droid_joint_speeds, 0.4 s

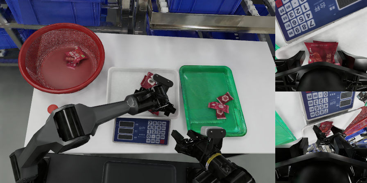R joints 38 20 -19 -3 44 39, 135 -204 191, 66 43 -62, -18 89 42, 56. L joints -64 126 -105 12 62 -43, 272 -114 97, 28 -10 -95, 38 92 1, 84. Camera -26 4 857, 41 -6 -91, 7 -99 10

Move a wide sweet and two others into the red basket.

[0.00, 0.00, 0.00, 0.00, 0.00, 0.00, 0.34, 0.01, -0.02, 0.02, -0.02, -0.02, 0.01, 0.68]
